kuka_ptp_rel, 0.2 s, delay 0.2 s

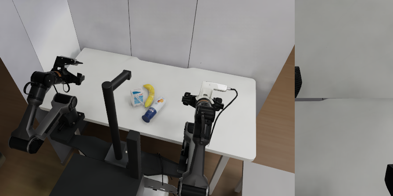R joints 3 0 -29 0 62 2, 114 -303 280, 85 7 -53, 6 -100 -4, 100. L joints 1 1 -29 0 67 1, 105 309 262, 80 -1 -60, 0 -100 1, 100. Camera -629 -276 1030, 66 19 -73, 28 -96 0

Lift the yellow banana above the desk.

R: PTP_REL {A1 0.72, A2 9.35, A3 0.89, A4 3.02, A5 -5.91, A6 -2.67}
R: GRIP(85.2)
